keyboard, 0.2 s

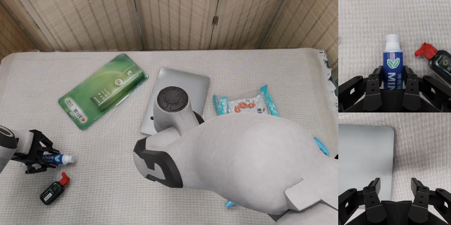R -32 791 260, -8 100 6, -21 4 -98, 54. L -434 823 194, 36 93 -3, -2 -2 -100, 35. Camera 863, -3 91 41, 100 3 0

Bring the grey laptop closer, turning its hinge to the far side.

R> d5 f1 w3 e1 l3 x1 L> f2 x35
